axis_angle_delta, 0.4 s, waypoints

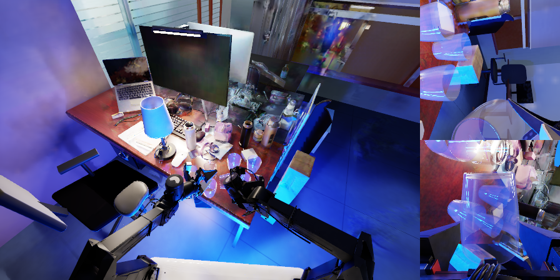R 334 -32 190, 77 5 -64, 63 13 77, 74. L 337 72 203, 63 -76 -16, -4 -23 97, 87. Camera -52 56 846, 69 4 -73, 6 -100 0

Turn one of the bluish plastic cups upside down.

right position: 0.9 0.4 1.5; rotation: 0.45 -0.81 -0.39 8.6; gripper: 5.0
left position: -1.1 -0.3 0.7; rotation: -0.96 0.19 -0.22 9.6; gripper: 8.8
